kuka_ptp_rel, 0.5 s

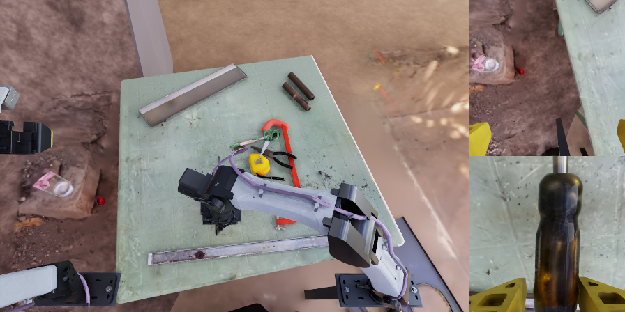R joints 67 130 110 -65 -2 64, 178 25 58, 1 9 -100, 5 -99 -9, 36. L joints 12 77 98 -83 5 11, 278 441 313, 48 1 -88, -1 -100 -1, 94. Camera -26 -18 782, 49 0 -87, 0 -100 0

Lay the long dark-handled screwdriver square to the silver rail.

R: PTP_REL {A1 0.26, A2 0.67, A3 -3.00, A4 3.73, A5 -0.07, A6 -0.28}
R: GRIP(0.0)
